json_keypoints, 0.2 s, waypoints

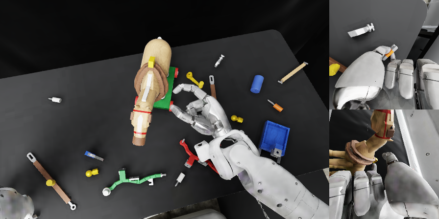R 461 -33 217, 39 90 19, -91 35 22, 38, tips -43 -77 196, -39 -123 196, -18 -80 94, 2 -81 88, 23 -81 82. L 299 525 9, -37 32 -87, 61 79 4, 6, tips -35 92 189, -36 106 190, -17 77 97, 3 78 91, 24 78 85. Camera 265 36 727, 33 -7 -94, -21 -98 0
{"right": {"points": [414.3, -140.8, 193.4, 488.0, -43.2, 210.3, 435.0, -22.8, 223.2], "thumb": [-42.8, -76.9, 195.6], "index": [-39.3, -123.0, 195.8], "middle": [-18.3, -79.7, 93.9], "ring": [1.8, -80.6, 87.8], "little": [23.0, -81.1, 81.9]}, "left": {"points": [343.1, 486.2, 113.4, 307.2, 535.5, 9.2, 291.1, 514.6, 8.2], "thumb": [-35.0, 91.8, 189.0], "index": [-36.0, 106.4, 190.5], "middle": [-17.2, 77.3, 97.4], "ring": [2.6, 77.6, 91.4], "little": [24.1, 78.3, 85.0]}}

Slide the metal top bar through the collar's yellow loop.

{"right": {"points": [414.3, -140.9, 193.7, 489.2, -43.8, 210.1, 434.0, -22.5, 223.6], "thumb": [-42.7, -77.2, 195.5], "index": [-39.2, -122.7, 195.8]}, "left": {"points": [343.1, 486.4, 130.8, 305.4, 533.1, 26.4, 293.2, 517.2, 25.7], "little": [24.0, 78.4, 85.0]}}
